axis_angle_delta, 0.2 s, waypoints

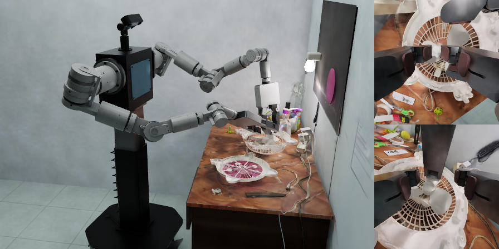R 706 299 120, 52 71 -47, 85 -40 34, 101. L 721 325 93, 19 -14 -97, -57 -82 1, 21. Camera 947 -1678 862, -32 88 -34, 94 34 0

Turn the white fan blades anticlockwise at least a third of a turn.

right position: 0.1 0.1 -1.0; rotation: -0.92 -0.01 0.38 0.2
left position: 0.0 0.0 0.0; gripper: 2.1
